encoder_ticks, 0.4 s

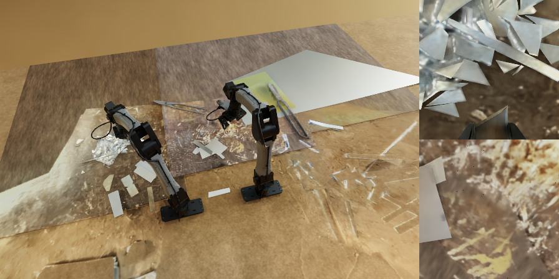R joints 8 107 94 -73 -3 -19, 362 -143 132, 6 6 -100, 45 -89 -3, 98. L joints 27 128 114 -63 3 16, 439 411 89, 22 4 -97, 18 -98 0, 19. Camera -450 184 1130, 58 -15 -80, -24 -97 0
2134,3266,3113,1222,2012,1831,98,2355,3501,3342,1326,2087,2229,19

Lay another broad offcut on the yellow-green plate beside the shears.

2253,3221,3070,1201,2039,1878,98,2419,3608,3513,1284,2102,2244,14
